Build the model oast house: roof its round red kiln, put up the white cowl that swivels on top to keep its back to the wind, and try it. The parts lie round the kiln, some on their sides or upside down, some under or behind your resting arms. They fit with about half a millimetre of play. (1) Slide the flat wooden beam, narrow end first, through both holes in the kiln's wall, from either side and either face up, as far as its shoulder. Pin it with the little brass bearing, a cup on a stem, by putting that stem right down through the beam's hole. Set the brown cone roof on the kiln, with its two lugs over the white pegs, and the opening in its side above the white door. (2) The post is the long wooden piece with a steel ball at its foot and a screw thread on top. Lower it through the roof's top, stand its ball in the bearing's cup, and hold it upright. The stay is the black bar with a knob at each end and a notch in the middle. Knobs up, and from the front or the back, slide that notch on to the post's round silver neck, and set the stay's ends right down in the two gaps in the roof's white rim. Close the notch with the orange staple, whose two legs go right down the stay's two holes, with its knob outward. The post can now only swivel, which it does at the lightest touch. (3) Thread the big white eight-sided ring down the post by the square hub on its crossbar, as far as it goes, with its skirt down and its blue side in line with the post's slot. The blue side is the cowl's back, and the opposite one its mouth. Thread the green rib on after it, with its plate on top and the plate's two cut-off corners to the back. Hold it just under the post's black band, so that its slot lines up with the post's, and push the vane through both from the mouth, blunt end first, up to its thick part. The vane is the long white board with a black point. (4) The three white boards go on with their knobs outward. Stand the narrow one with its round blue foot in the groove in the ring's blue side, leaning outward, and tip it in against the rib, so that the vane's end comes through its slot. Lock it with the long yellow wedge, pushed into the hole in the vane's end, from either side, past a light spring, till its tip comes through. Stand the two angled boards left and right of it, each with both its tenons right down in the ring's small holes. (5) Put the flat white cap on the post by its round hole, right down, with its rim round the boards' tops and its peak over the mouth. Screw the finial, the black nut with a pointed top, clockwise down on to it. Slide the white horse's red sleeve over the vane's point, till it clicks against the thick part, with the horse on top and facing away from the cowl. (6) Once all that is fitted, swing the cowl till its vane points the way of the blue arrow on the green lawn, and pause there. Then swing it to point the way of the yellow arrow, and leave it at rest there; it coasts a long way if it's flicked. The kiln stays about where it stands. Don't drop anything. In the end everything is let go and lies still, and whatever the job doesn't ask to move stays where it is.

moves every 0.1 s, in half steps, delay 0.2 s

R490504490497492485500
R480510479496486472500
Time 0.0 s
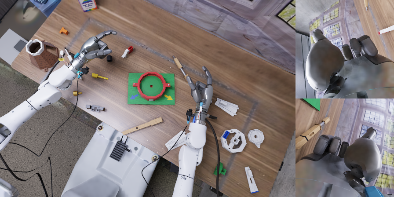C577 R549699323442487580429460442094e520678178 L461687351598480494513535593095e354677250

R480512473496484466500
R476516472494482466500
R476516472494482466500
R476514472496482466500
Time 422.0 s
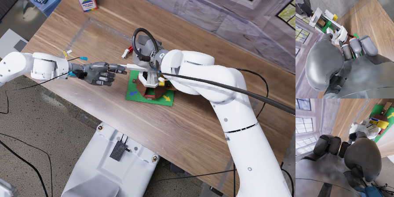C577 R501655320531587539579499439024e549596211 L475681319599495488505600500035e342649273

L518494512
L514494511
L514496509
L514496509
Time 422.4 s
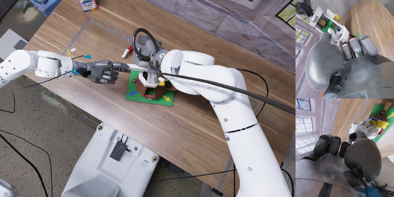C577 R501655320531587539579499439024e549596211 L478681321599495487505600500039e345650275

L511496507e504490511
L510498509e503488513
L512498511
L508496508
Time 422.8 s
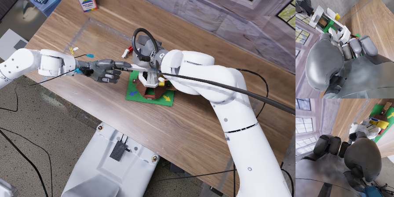C577 R501655320531587539579499439024e549596211 L480681322599495487505600500039e346650276

L504496507500498500460
L501498504500498500460
L501498502502500500480
L501498502502500500479
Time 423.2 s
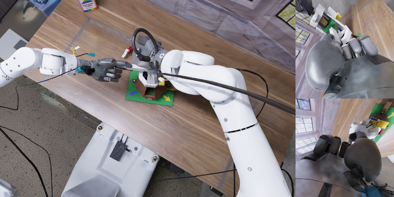C577 R501655320531587539580499439024e549596211 L481681323599495487505600500023e347650277

L501498502500500500479
hold
hold
hold
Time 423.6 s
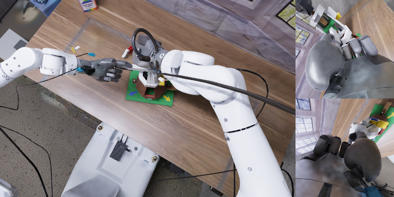C577 R501655320531587539579499439024e549596211 L481681323599495487505600500023e347650277

hold
R500500500500498500514 L498498501
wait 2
R500500502500500500490
R500500502500500500489
hold
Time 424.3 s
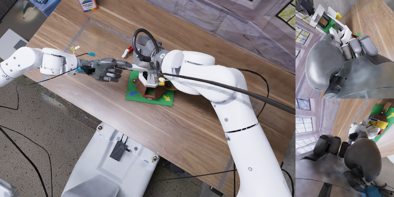C577 R502655320531587539580499440029e549596211 L481681323599495487505600500023e347650277

hold
hold
R500500500500516500500
R500500500500532500500
R500502498500536500500
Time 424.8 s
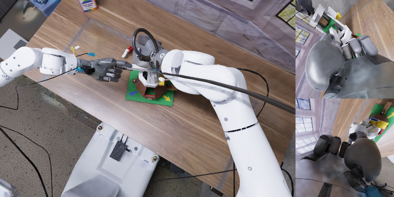C577 R501655321532587538577499436024e549597210 L481681323599495487505600500023e347650277

R500502498500536500500
R500502498500536500500
R500504498500536500500
R500504498500536500500
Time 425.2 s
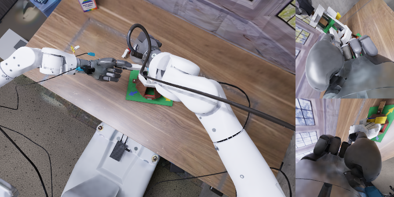C577 R501655321541587528558499418024e550598209 L481681323599495487505600500023e347650277

R500504498500538498500
R500504498500538498500
R500504498500538500500
R500504498500536500500
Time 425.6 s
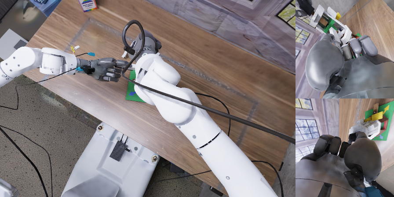C577 R501655321547587517534500406024e549599211 L481681323599495487505600500023e347650277

R502504500500536500500e479514536
R502504500498538500500e474508539
R502504500498538500500
R502504500500538500500
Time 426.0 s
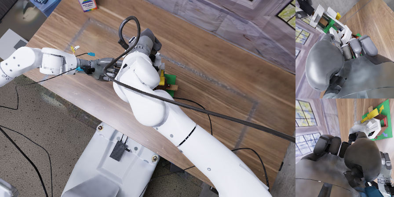C577 R501655321549587504508500400024e545600218 L481681323599495487505600500023e347650277

R502504500500538500500
R504504499500538500500e454462541
R504502501498538500500e447452541
R506500499499538496500
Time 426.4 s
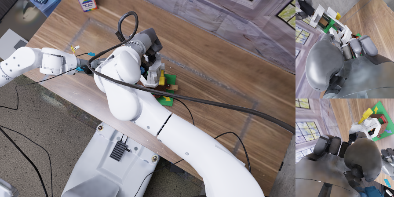C577 R501656321547588491481500402024e537598227 L481681323599495487505600500023e347650277

R506500501500538498500
R506500501500538498500
R506500501499538498500e431458533
R505500503500538498500e427456530
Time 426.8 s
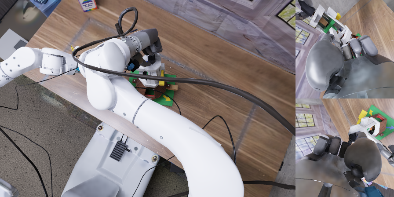C577 R501656321544587478456499410024e525592234 L481681323599495487505600500023e347650277

R508498502501538496500
R508500502500538498500
R508500502500538498500
R508498502499522498500
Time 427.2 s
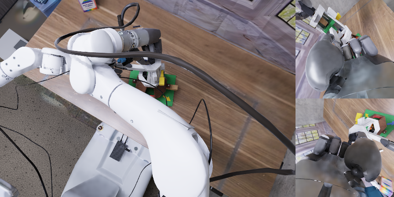C577 R501656322536587467434499425024e512587240 L481681323599495487505600500023e347650277

R508498500499506498500
R506500499
R506500499
R506500499
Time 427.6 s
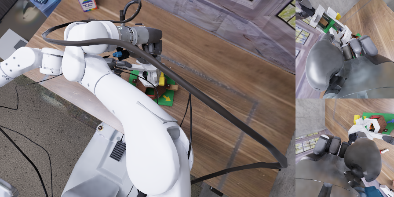C577 R501656322533587463427499431024e505585242 L481681323599495487505600500023e347650277

R506500499
R506500499
R504500499
R504500499
R504500499500502500520 L500500500
R504500499500502500520
R502498500500486500509
R498498501500468500500e542470477
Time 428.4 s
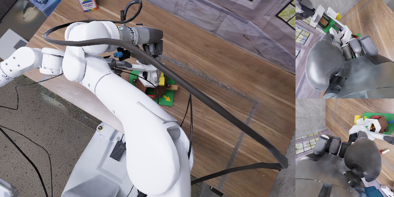C577 R502656322533587463427499432039e507584241 L481681323599495487505600500023e347650277

R495500497500460502500e550464469
R495494497500460500500
R497496495500462500500
R493498496500462500500
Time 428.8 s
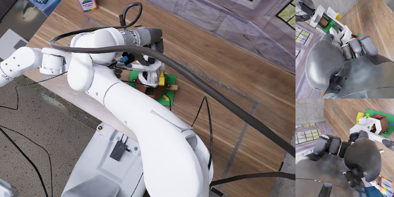C577 R503656322541587472445499417040e515581237 L481681323599495487505600500023e347649277

R493500496500462500500 Le495488505
R493498496500462502500 Le495486505
R495498495498462501500e549488458
R495496497500462500500e545488457
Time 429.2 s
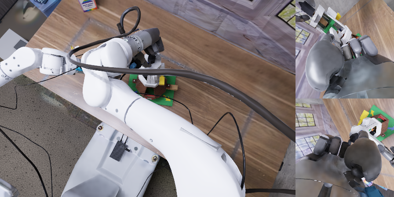C577 R502657322547587484469499405040e526579229 L481681323599495487505600500023e347649278

R499498498500462500500
R499500496498462500500
R501500496498464500500
R501498496500464500500
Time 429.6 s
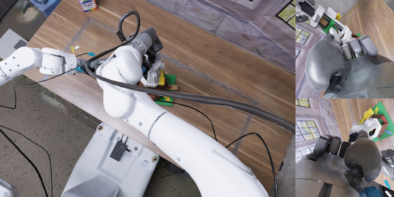C577 R502656322550587497496499400040e536578221 L481681323599495487505600500023e347648278

R501500496500464500500
R501500496500462500500
R502500499498462500500
R506498499498466500500
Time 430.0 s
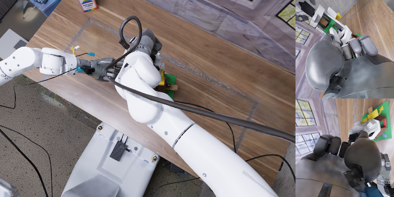C577 R501656321549587511524499403040e542579213 L481681323599495487505600500023e346648278

R506496501500466500500
R506496501500464500500 Le495490503
R506498501500464500500 Le495488503
R506498501500464500500
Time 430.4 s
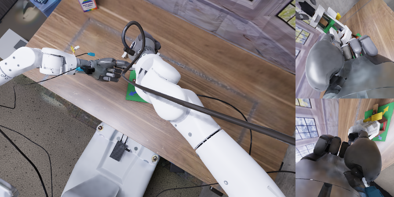C577 R501656321544587523549498413040e545580209 L481681323599495487505600500023e346648278

R506498501500464500500
R506500501500464500500
R505500503498466500500e498516516
R499500504498466500500e493518523
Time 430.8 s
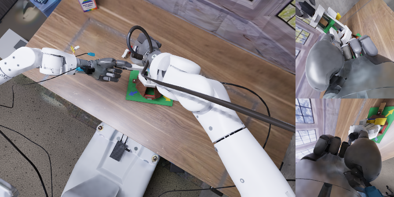C577 R502656321537586534570498429040e545581209 L481681323599495487505600500023e346647279

R497498505500464502500
R497498503500464500500
R499496504500464500500
R495496505500464502500
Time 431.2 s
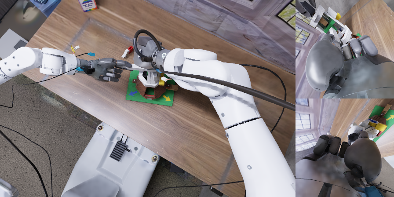C577 R503657320528586542586497450040e544583213 L481681323599495487505600500023e346646279

R495496505500464502500
R493498504500464500500
R493498504500480502500
R493498504
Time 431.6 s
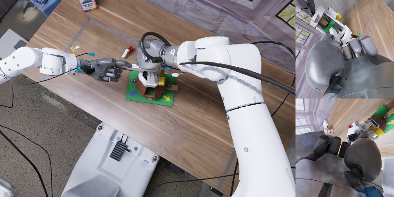C577 R503656320516586548597496475040e540584219 L481681323599495487505600500023e346646279

R497500503
R496502501
R496502501
R496500501
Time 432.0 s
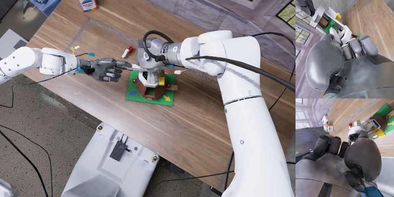C577 R503656321514587548597497477040e538584221 L481681323599495487505600500023e346646279

R496498501
hold
hold
hold
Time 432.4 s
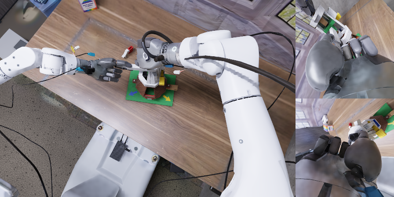C577 R502656321514587548597497477040e538584221 L481681323599495487505600500023e346646279

R498500501
R497502505
R497502503500500500481
R500502502500500500481
R500500500500500500492
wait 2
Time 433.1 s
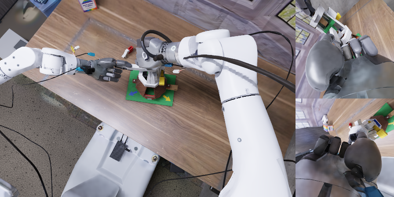C577 R502656321514587548597497477024e538585221 L481681323599495487505600500023e346646279

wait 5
R500500500500516500500
R500500500500530500500
R500500498500534500500
R500500498500534498500
R500500498500536498500
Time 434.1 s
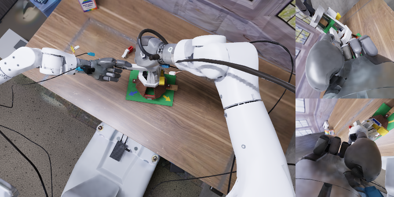C577 R502656322522587544592497460024e541585218 L481681323599495487505600500023e346646279

R500500498502536499500
R501500496502534499500
R501500496500536500500
R500500498500536500500
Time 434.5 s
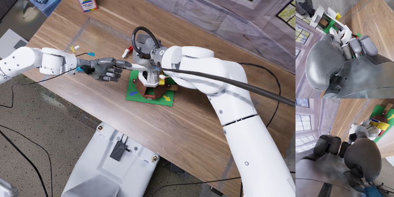C577 R501656322533587538578497437024e545585212 L481681323599495487505600500023e346646279

R500500498500536498500
R499500498500536500500e508510494
R500500498500536500500e504512499
R498500500502536500500
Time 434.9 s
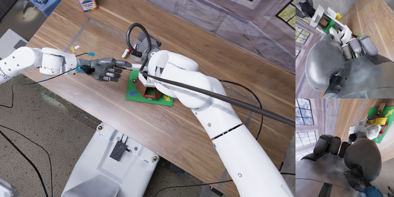C577 R501657322542587527559496419024e546585210 L481681323599495487505600500023e346646279

R498500500502536500500
R498500500500536500500
R498500501500536498500
R498500501500536498500
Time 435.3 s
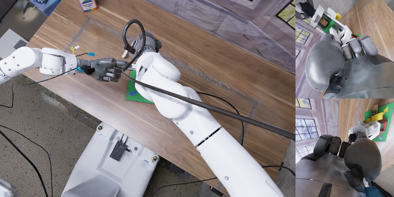C577 R502657322547587515535497406024e546586212 L481681323599495487505600500023e346646279

R498500501500536500500
R498500501502536500500
R498500501502536500500
R498500501500536500500
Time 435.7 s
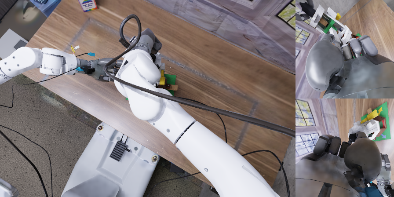C577 R501657322550586502509497400024e541585218 L481681323599495487505600500023e346646279

R500500502500538500500
R499500504500532500500
R499500504500526500500
R499500504502522500500
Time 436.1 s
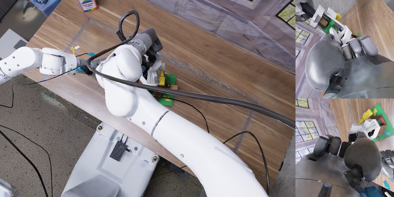C577 R501657321549586489484497401024e534585225 L481681323599495487505600500023e346646279

R499498504502522500500
R500500502500522498500
R501500504500522498500
R501498504500520500500e459478519
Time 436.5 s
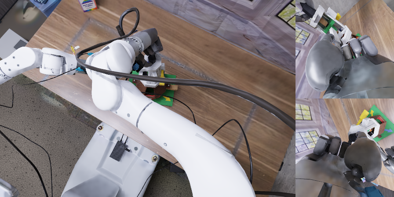C577 R501657322547587481468497405024e528584230 L481681323599495487505600500023e346646279

R501498502500520500500e457474517
R501498502500520498500
R501498502500522498500
R501498502500522498500
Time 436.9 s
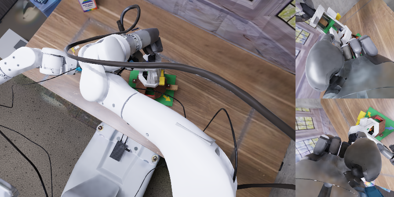C577 R501657322543587475455496411024e520582234 L481681323599495487505600500023e346646279

R501498502500522498500
R501498502502522500500e452482513
R501498502502520500500e450478511
R503498503501520496500
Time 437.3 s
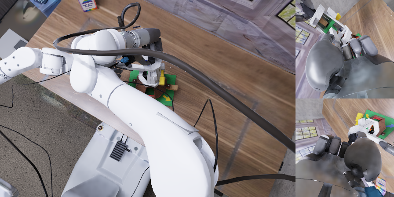C577 R501657322538587468441496419024e512581238 L481681323599495487505600500023e346646279

R501498502500522498500
R501498502500514498500
Re487494501
hold
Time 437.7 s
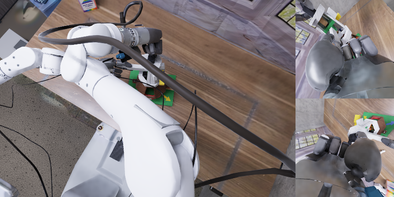C577 R501657322535587464431497427024e505579240 L481681323599495487505600500023e346646279

hold
hold
hold
R502498500500500500520
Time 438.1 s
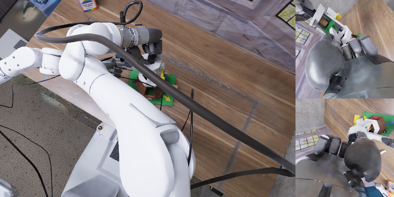C577 R501657322535586464431497427024e503579240 L481681323599495487505600500023e346646279

R502498500500500500520
R502500500500500500510
hold
hold
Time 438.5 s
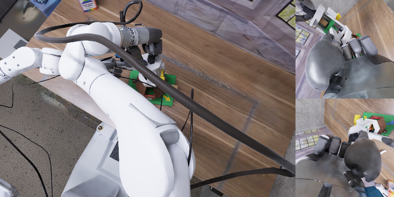C577 R501657322535586464431497427039e504579240 L481681323599495487505600500023e346646279

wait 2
R500500498500484500500
R500500498499466498500
R497500497499460498500
R495500497499460498500
